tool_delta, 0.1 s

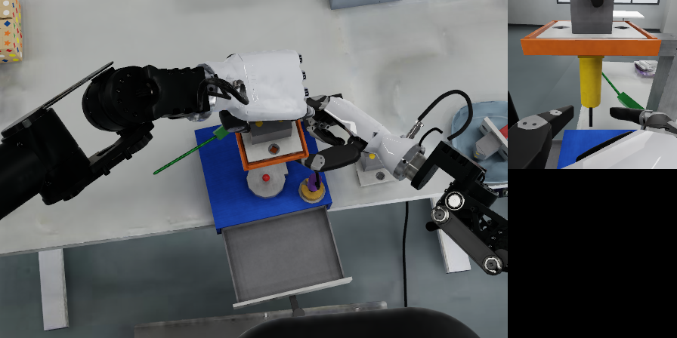R 50 968 329, -97 14 -22, -22 -1 98, 34, tips -15 117 192, -16 177 201, -26 128 150, -48 134 144, -69 139 137. L 20 875 323, 7 98 -20, 97 -2 23, 51, tips 57 120 194, 59 193 202, 60 136 146, 80 139 136, 101 145 128. Camera 1181, 0 96 29, 100 0 0

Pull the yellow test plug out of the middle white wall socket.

R501500506500500500506t500501500i500500500 L499496508502499500483t500499500i500500500
